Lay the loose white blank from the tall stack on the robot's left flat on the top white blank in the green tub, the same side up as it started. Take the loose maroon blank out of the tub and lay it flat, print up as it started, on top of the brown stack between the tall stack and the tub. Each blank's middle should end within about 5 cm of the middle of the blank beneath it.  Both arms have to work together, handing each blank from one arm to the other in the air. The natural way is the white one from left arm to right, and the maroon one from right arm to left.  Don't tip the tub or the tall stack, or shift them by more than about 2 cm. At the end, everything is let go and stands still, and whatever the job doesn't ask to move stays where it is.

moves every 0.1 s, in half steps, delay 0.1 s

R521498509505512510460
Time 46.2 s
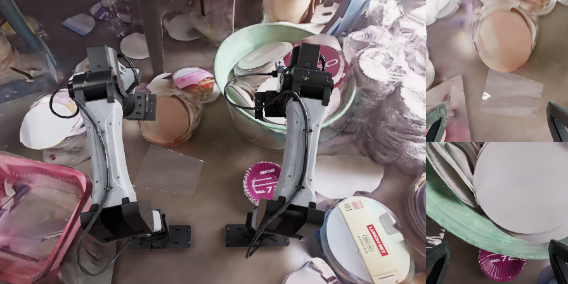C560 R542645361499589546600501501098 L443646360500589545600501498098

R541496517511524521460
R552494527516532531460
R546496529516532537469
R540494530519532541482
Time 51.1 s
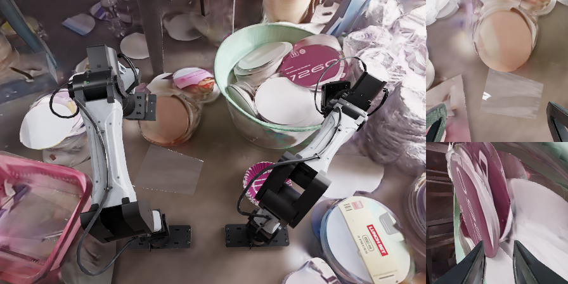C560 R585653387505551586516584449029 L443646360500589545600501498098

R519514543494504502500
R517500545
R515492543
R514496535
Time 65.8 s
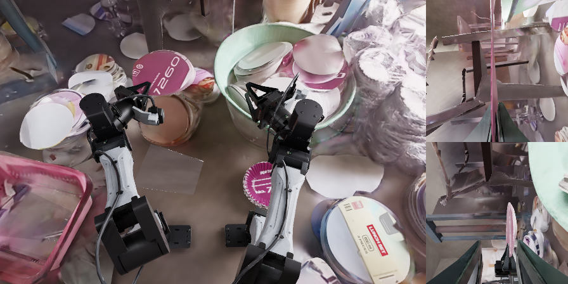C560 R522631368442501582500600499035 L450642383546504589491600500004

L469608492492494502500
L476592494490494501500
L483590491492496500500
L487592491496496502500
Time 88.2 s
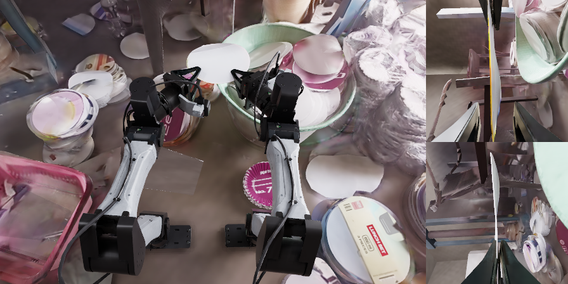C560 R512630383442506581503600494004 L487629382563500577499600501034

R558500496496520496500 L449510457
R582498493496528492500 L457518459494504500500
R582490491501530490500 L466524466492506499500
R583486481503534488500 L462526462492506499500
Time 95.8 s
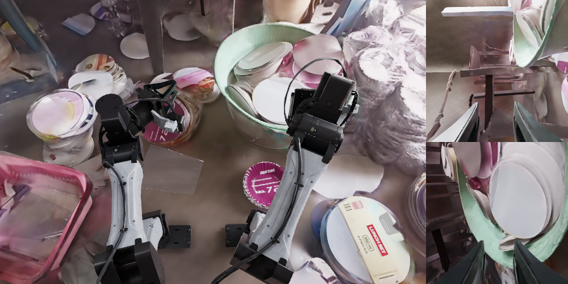C560 R553632358510559580497581441030 L473630370564501577499600500034

done
